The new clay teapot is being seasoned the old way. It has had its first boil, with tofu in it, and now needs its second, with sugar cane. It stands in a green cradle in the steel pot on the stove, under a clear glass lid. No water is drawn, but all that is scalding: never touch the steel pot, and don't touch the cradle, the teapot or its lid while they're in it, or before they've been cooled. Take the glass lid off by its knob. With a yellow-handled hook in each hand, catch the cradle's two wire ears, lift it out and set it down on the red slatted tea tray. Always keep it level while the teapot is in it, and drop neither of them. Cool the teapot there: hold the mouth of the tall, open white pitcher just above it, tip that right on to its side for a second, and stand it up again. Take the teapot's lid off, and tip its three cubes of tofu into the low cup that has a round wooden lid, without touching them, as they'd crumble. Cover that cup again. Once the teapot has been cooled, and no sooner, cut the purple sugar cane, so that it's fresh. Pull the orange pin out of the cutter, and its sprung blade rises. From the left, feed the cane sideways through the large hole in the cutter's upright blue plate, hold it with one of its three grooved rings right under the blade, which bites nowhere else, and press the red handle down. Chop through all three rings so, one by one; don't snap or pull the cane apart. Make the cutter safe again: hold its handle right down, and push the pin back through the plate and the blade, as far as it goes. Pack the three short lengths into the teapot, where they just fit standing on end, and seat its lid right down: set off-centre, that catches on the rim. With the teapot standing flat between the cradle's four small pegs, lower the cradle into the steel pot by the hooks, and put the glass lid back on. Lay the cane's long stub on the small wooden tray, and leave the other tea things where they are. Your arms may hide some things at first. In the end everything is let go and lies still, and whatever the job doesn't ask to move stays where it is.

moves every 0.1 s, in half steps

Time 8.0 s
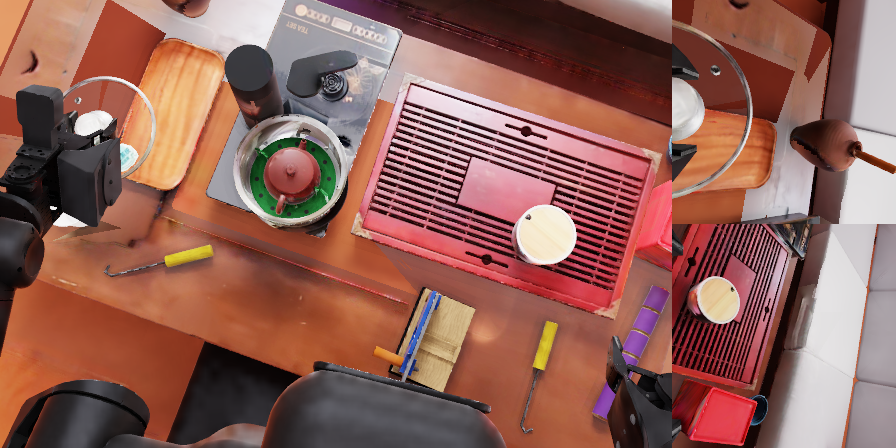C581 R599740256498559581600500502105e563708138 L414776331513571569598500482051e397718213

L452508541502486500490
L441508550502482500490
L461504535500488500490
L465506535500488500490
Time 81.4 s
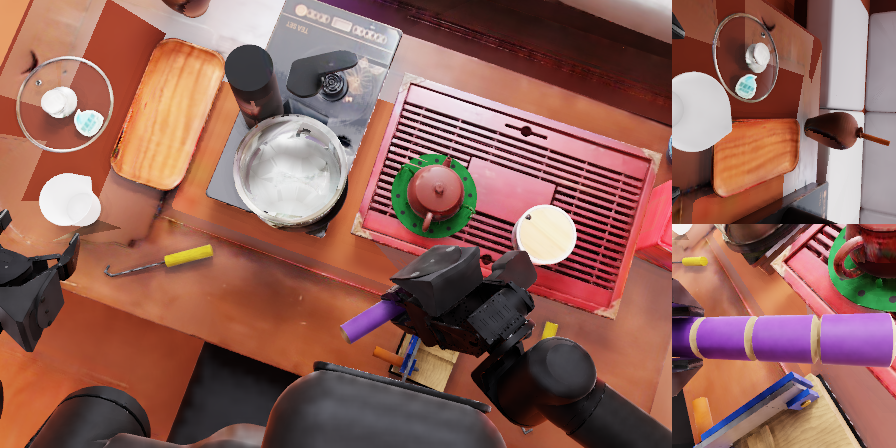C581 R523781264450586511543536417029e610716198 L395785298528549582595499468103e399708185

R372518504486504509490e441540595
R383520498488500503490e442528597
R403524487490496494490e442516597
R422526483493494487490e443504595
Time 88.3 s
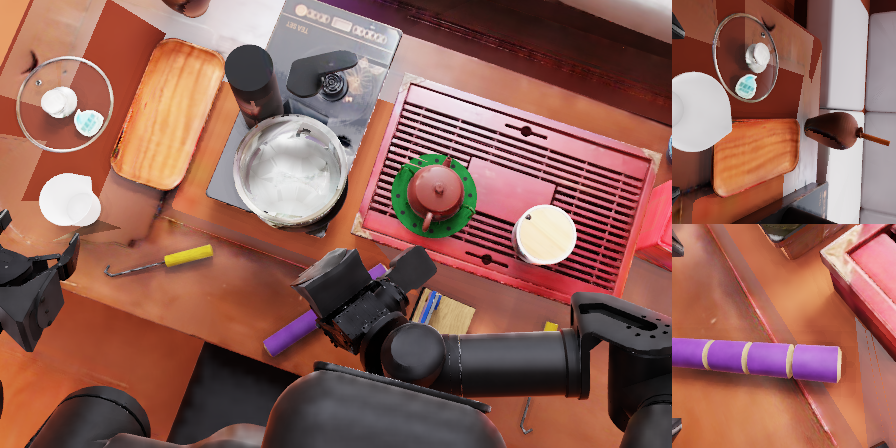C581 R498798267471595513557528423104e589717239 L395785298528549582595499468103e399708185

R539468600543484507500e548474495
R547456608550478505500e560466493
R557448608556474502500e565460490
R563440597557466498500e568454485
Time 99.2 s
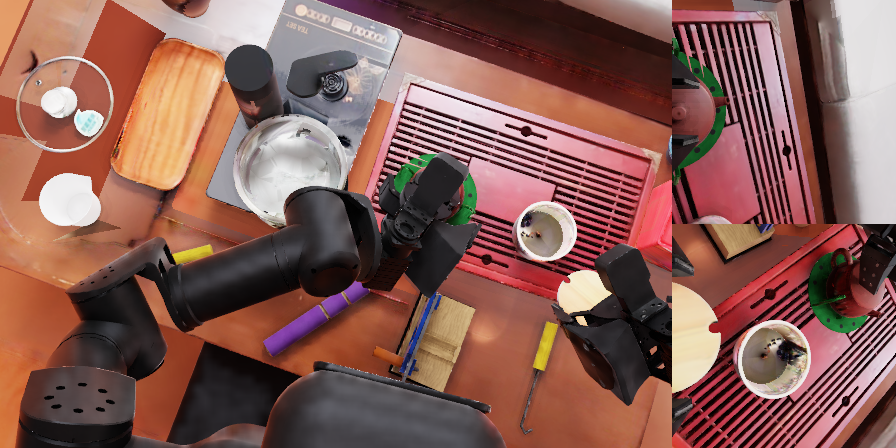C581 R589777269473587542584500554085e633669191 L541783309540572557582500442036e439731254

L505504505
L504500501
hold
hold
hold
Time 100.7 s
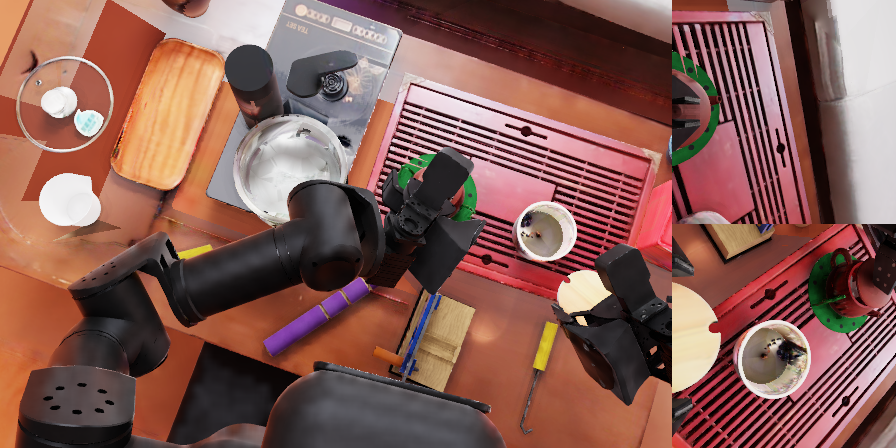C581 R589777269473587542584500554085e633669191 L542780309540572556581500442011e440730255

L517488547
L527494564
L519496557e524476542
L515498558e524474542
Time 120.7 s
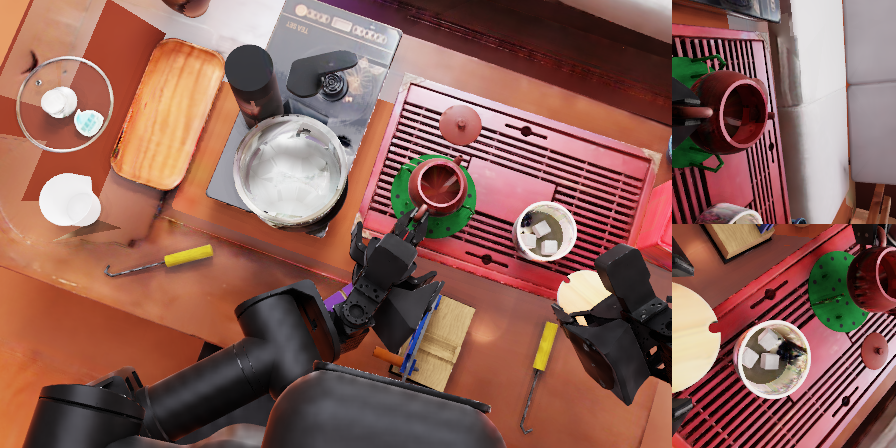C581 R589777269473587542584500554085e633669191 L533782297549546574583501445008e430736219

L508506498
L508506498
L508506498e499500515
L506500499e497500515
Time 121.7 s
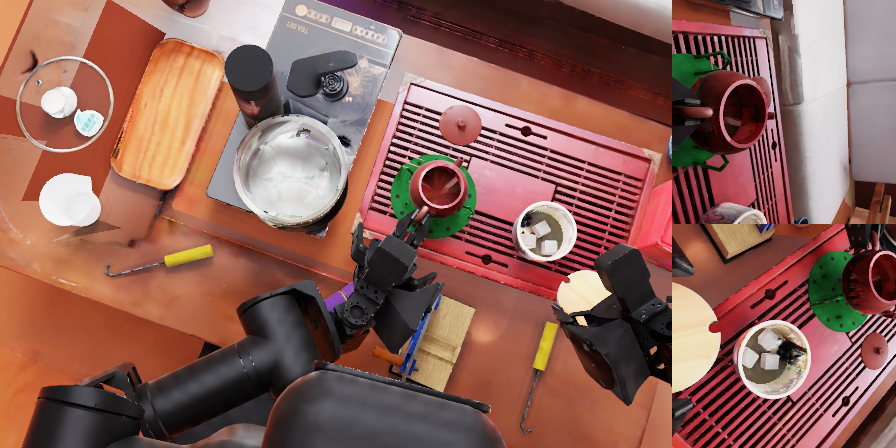C581 R589777269473587542584500554085e633669191 L533783297549545574583501444008e429736220

hold
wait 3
L500512500
L500522502
L500530502
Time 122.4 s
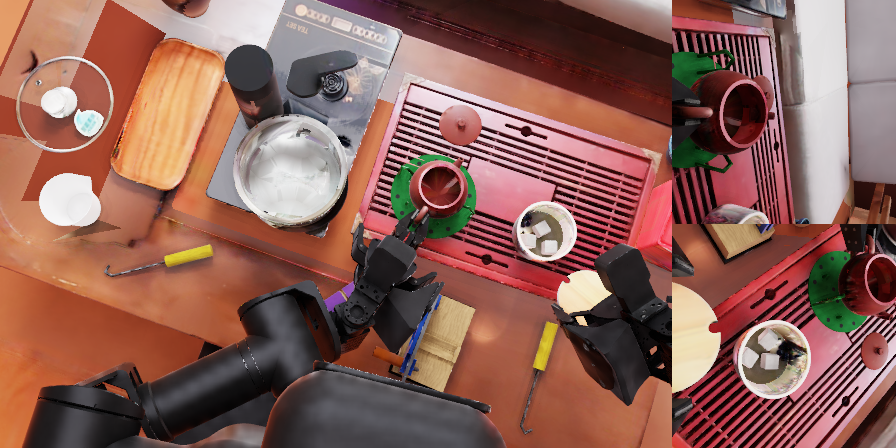C581 R589777269473587542584500554085e633669191 L534786297549545574583500445008e430736220

L500526502
L500522500
L500518500
L500512500e498500517
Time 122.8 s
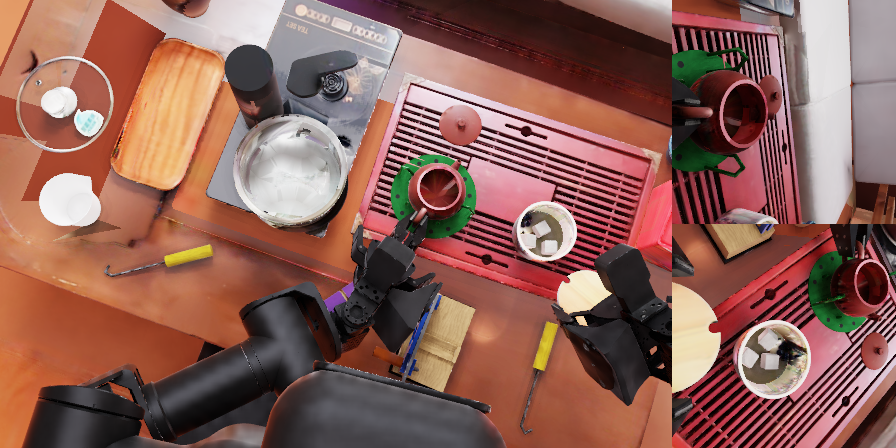C581 R589777269473587542584500554085e633669191 L534790297549545574583500445008e431737221

L500510500e498500517
L498514502
L498516500
L500512500
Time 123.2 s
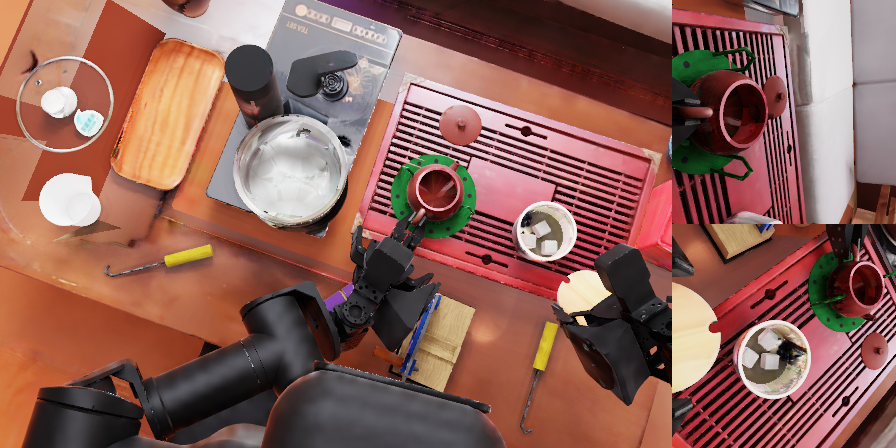C581 R589777269473587542584500554085e633669191 L533792297549545574583500445008e431737223

L502504500
hold
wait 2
L500502500498500500527
L500502500498500500527
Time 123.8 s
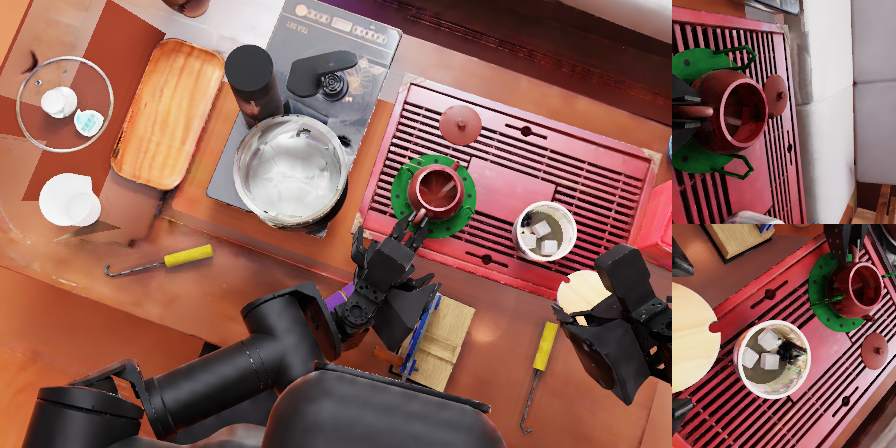C581 R589777269473587542584500554085e633669191 L534793297549545574583500444020e432737223

L500500500500500500521
L498500500500500500506
hold
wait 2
L492476490
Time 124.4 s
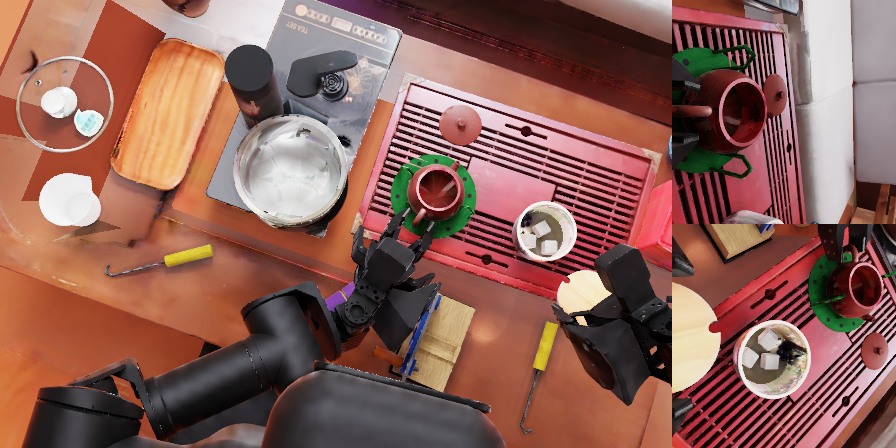C581 R589777269473587542584500554085e633669191 L533792297549545574583500444034e431737222

L485450479
L486434472
L486432472
L492460483
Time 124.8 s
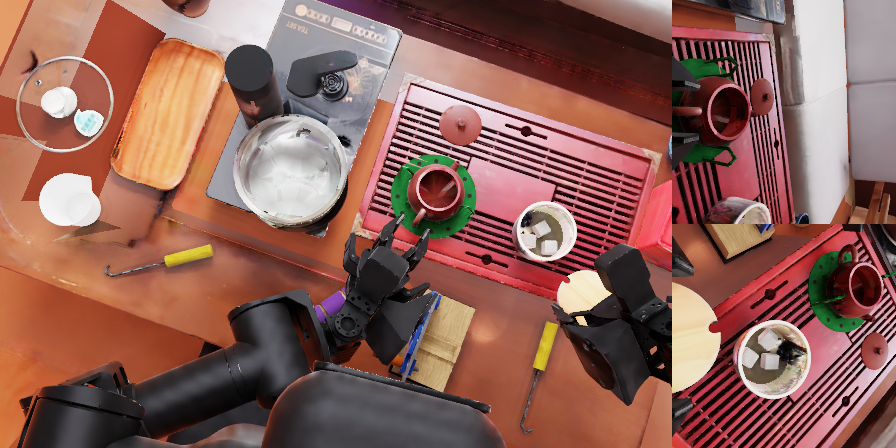C581 R589777269473587542584500554085e633669192 L531780293550545574583500444034e425735220

L499486494
hold
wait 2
R501504512e500506510
R497516544499498496490e499524539
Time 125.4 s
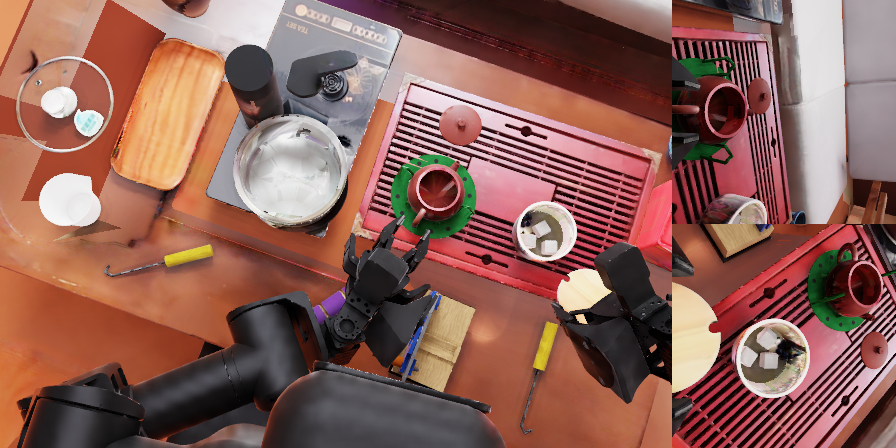C581 R589777271474587541584500554085e633671194 L530780292550545574583500444034e424735220

R487530581501496494490e493548571
R468534605e484568585
R454536605500500502490e475578581
R450530589499504506490e469572564
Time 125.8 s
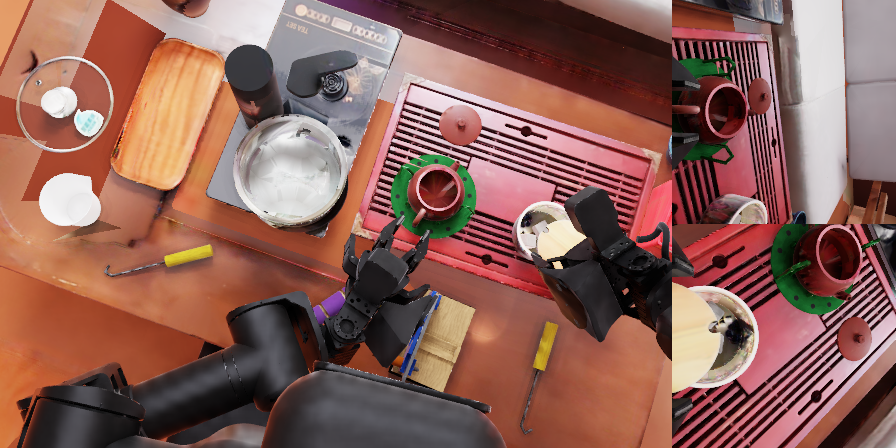C581 R584783288475587542583498555085e630681208 L530780292550545574583500444034e424735220

R461522556499504506490e476550540
R482510522e489522515
R497504503
hold
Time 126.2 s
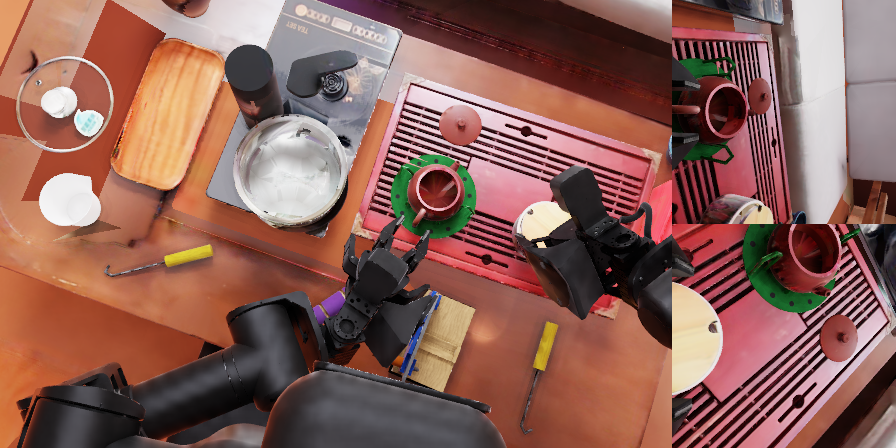C581 R579785295473587542584500554085e627688213 L530780292550545574583500444034e424735220

hold
hold
R500510500e498504500
R500522500e495512503
R500524500e495512503
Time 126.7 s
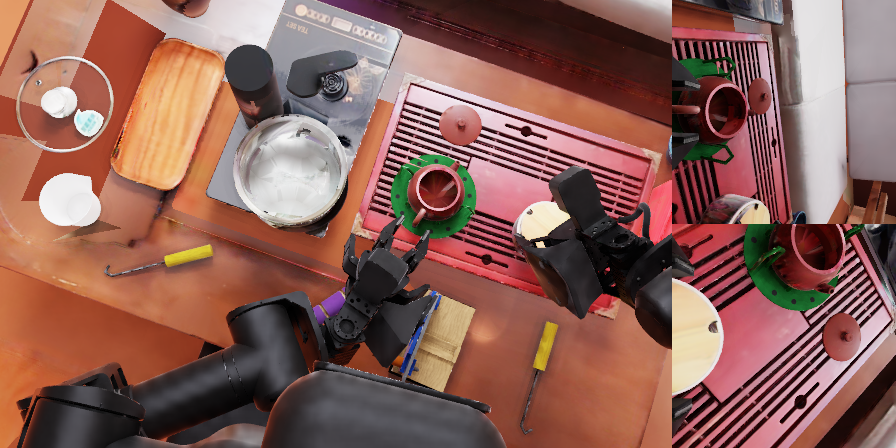C581 R579788296473587542584500554085e627689213 L530780292550545574583500444034e424735220

R500516498e497506503
R500506498
hold
hold
hold
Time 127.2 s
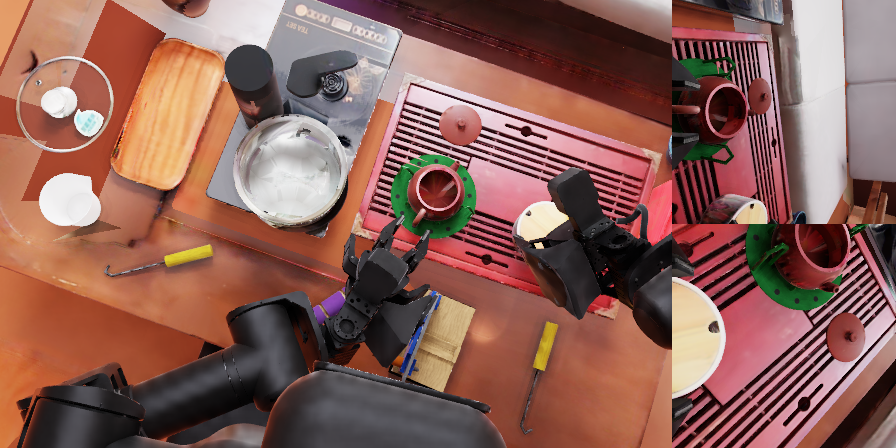C581 R579789295473587542584500554085e627690213 L530780292550545574583500444034e424735220

R500500498500500500519
R500500498500500500519
R500500500500500500515
R500500500500500500505
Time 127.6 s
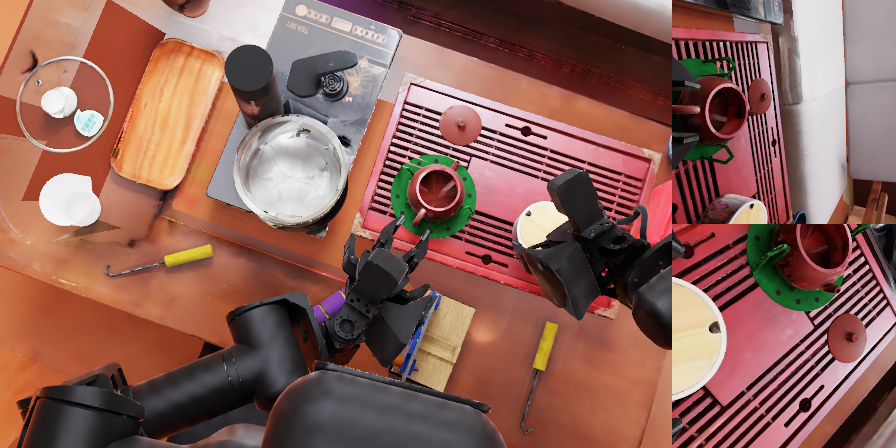C581 R579789295473587542584500554104e627689213 L530780292550545574583500444034e424735220

hold
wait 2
R500482502
R500464502
R499470504
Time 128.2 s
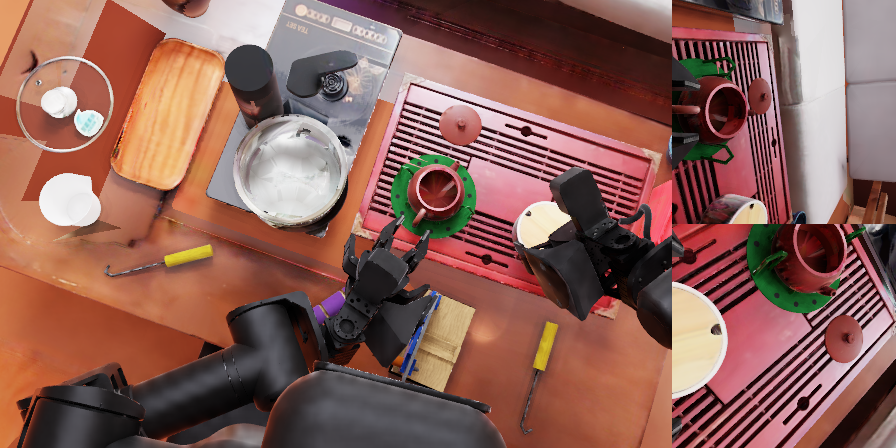C581 R579786295473587541584500554104e627688213 L530780292550545574583500444034e424735220

R499486506
hold
hold
L505498497500504500500e499500504
L522492489502516502500e496498517
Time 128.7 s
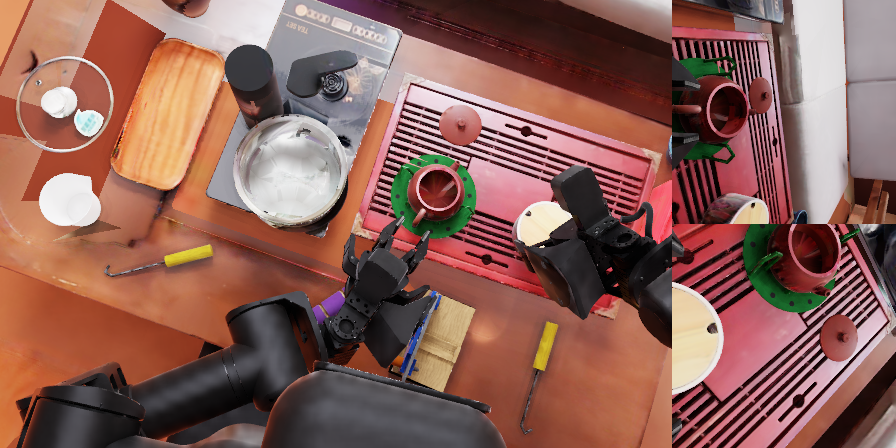C581 R579785295473587542584500554104e628687213 L531780291551546573582501442034e423734221

L546484475506532501500e489496535
L559478460510546500500e484492549
L559484442509558504500e479488560
L549492426508566510500e474482569
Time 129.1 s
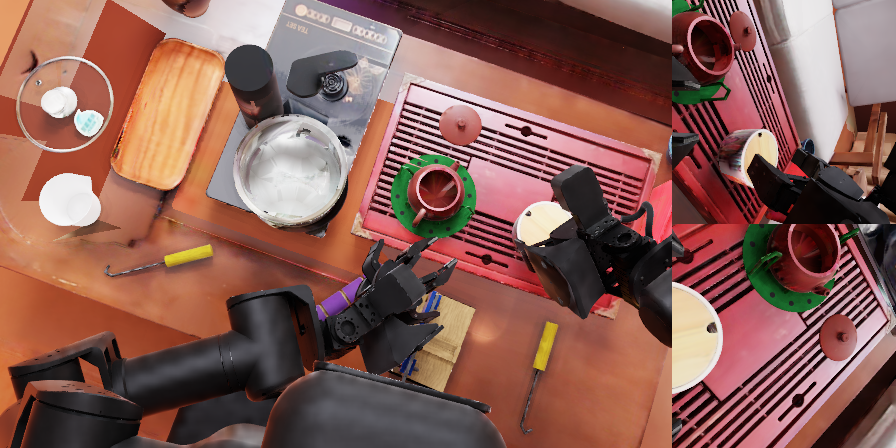C581 R579785295473587542584500554104e628687213 L542777281573544552556505417034e420732231

L532502415509572514500e474476576
L506518408506572519500e470468576
L476534409501570524500e469462574
L448542415500566529500e468458569
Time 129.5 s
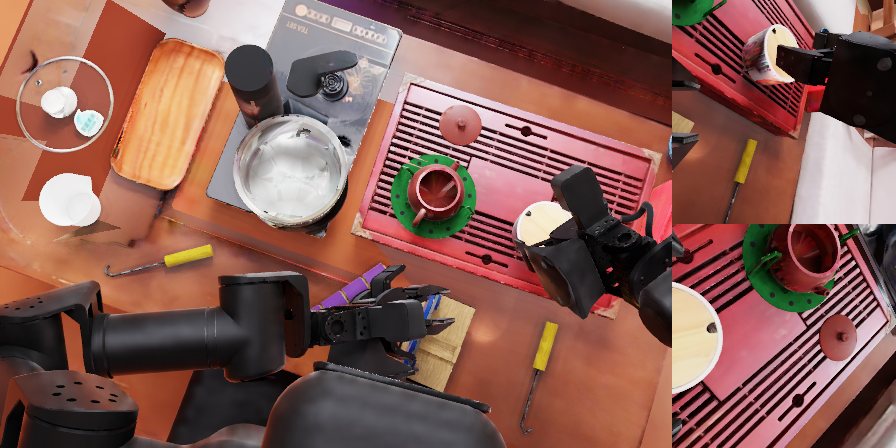C581 R579785295473587542584500554104e628687213 L540783261582556511505511401034e413726245

L425544429499558531500e468456560
L413542440495550532500e471456552
L410538456494542530500e475458544
L417530469495534526500e479464535
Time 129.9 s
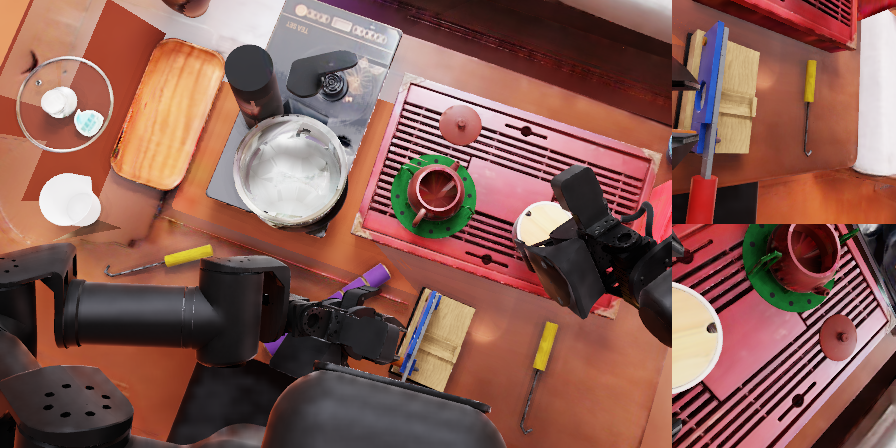C581 R579785295473587542584500554104e628687213 L522791250567572481470504405034e408717255

L434520480496524519500e485472524
L461510488498514511500e491484514
L485504497501506504500e497494507
hold
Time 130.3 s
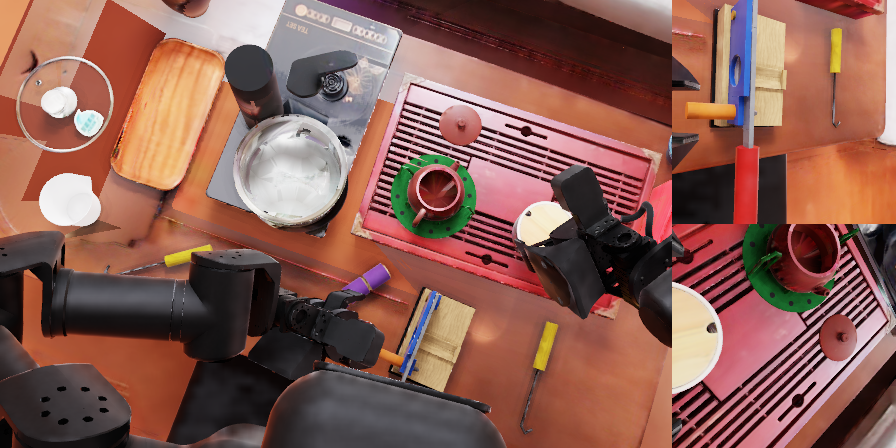C581 R579785295473587542584500554104e628687213 L515794248560576475461500408034e406714258

hold
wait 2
L515512495e517512502
L543536482500504500500e548534502
L551544478e555538500
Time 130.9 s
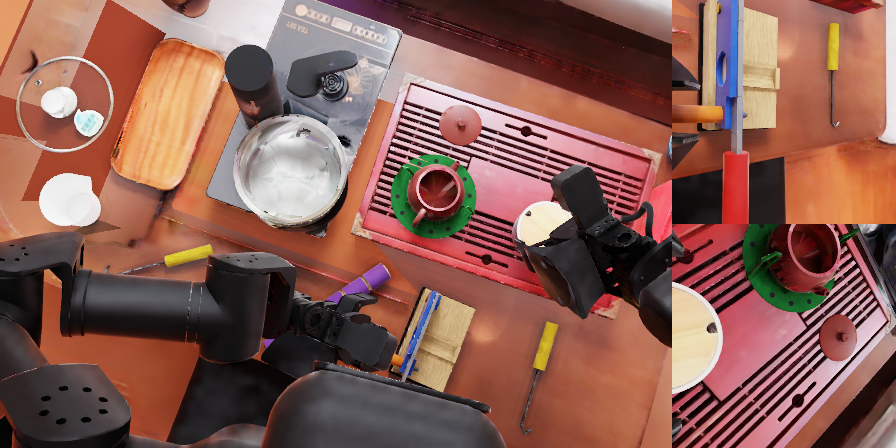C581 R579785295473587542584500554104e628687213 L521797246559576474460501408034e410717258

L526526486e530522497
L503510495
hold
hold
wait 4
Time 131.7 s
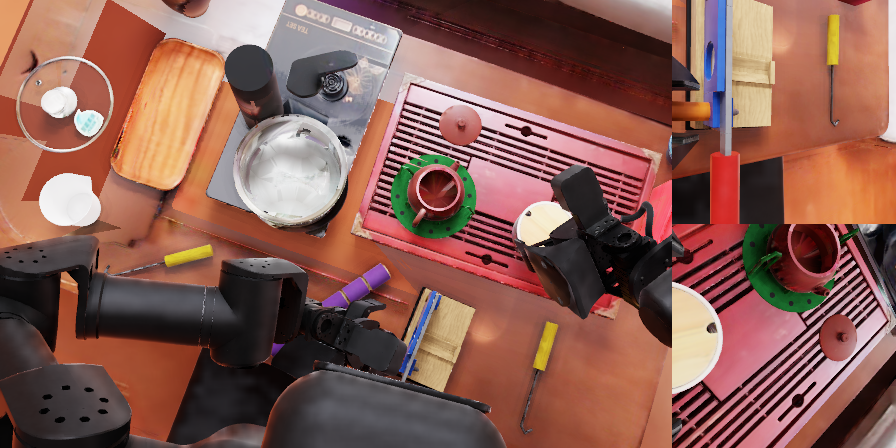C581 R579785295473587542584500554104e628687213 L522800244559576474459500409034e413719258

L500500500500500500466
L500500500500500500466
L500500500500500500477
L500500500500500500485
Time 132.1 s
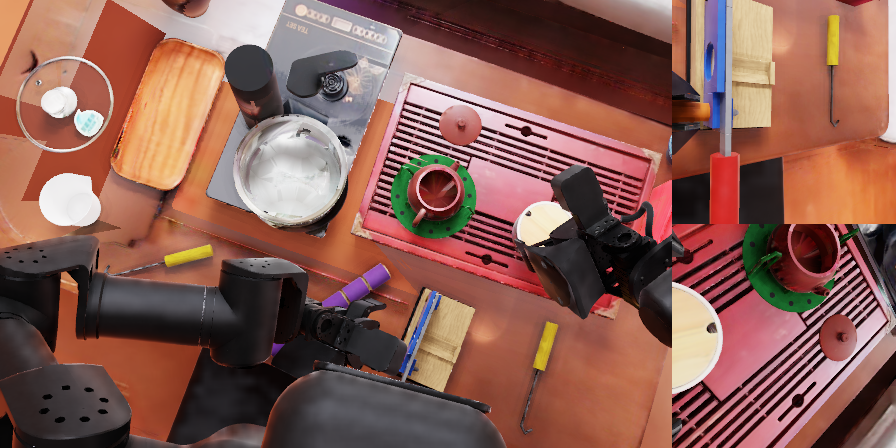C581 R579785295473587542584500554104e628687213 L523800244559576474459500409015e413719258

L500500500500500500485
L500500500500500500485
L483500508
L466500514
L455502520
L455502520
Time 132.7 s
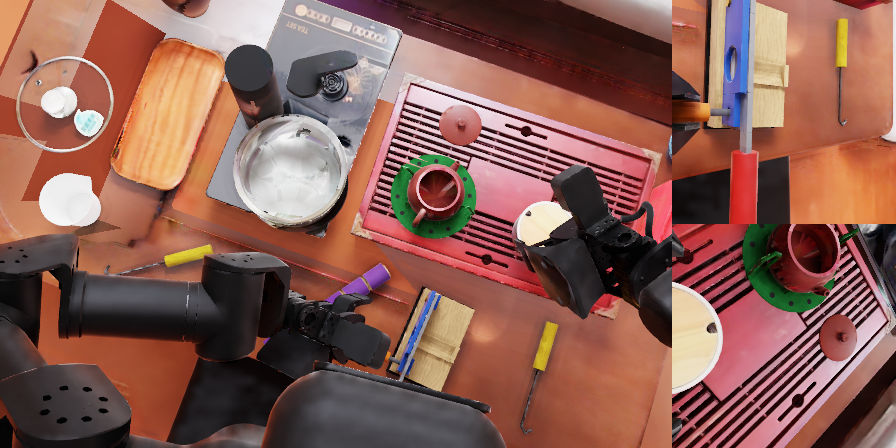C581 R579785295473587542584500554104e628687213 L516800247559576474460500409015e409717258

L460502505
L467500491
L473508479
L472520474
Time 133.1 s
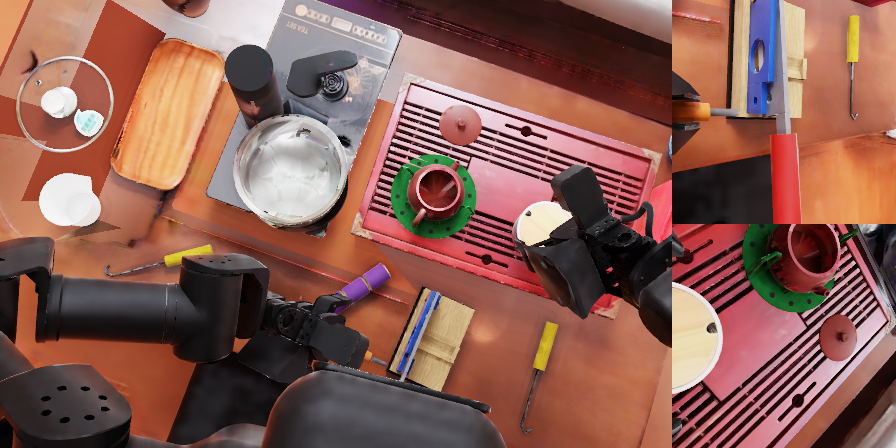C581 R579785295473587542584500554104e628687213 L511800246559576475460501409015e404714256

L477528479
L483532487
L490528492
L494522493
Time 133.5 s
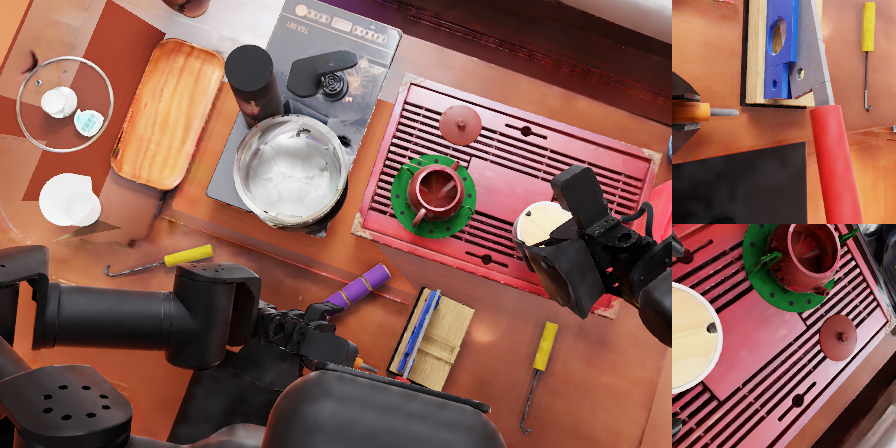C581 R579785295473587542584500554104e628687213 L507806243559577474460501409015e403715254

L494516493
L497514497
L499512496
L499512496
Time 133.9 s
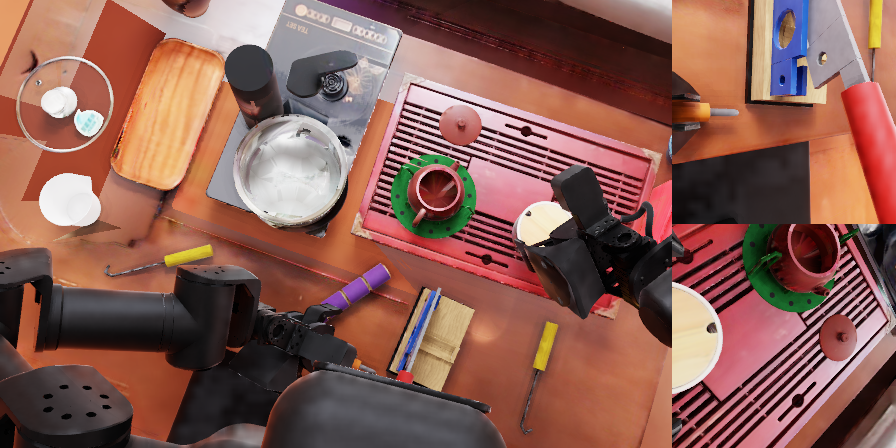C581 R579785295473587542584500554104e628687213 L507809243559577474460500409015e404716254

L497514497
L500514498
L500508498
hold
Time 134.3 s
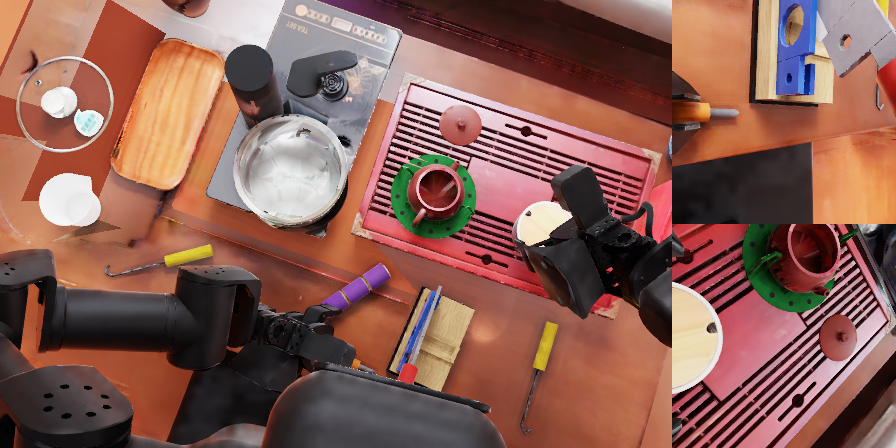C581 R579785295473587542584500554104e628687213 L506811243559577474460500409015e405716254

hold
hold
hold
hold
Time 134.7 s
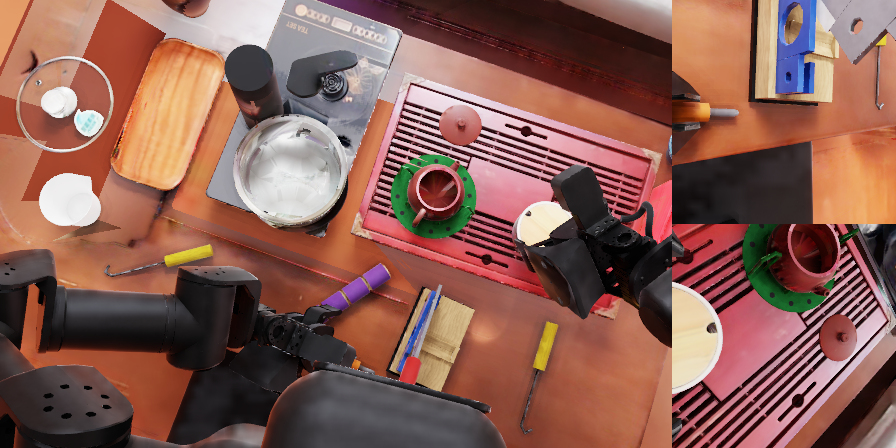C581 R579785295473587542584500554104e628687213 L506811243559576474460500409015e405716254

L500500500500500500531
L500500500500500500531
L500500500500500500525
L500500500500500500508
